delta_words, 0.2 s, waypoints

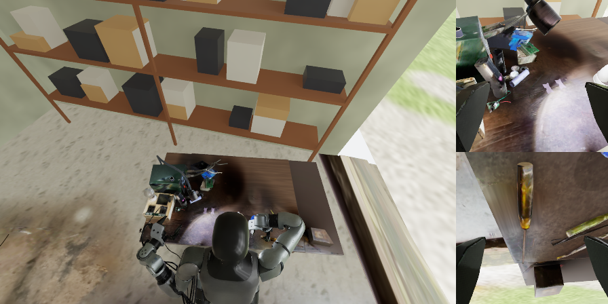R 246 1022 284, 32 95 -4, 18 -2 98, 81. L -233 896 287, 43 26 86, 90 -3 -44, 82. Camera 1121, 2 78 63, 100 -3 0

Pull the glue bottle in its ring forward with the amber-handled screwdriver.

done
